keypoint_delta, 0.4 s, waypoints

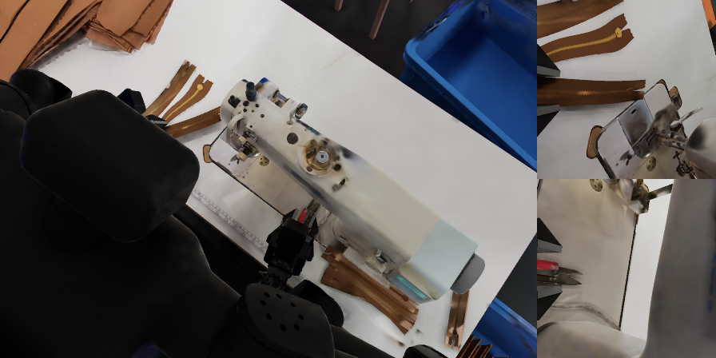R 70 1052 196, 34 56 75, 91 -1 -41, 32. L -233 1058 394, 64 72 26, 36 2 -93, 26. Camera 1093, 0 97 26, 100 0 0

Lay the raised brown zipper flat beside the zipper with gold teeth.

R495506510526499494513499488 L556510470467498582451500540
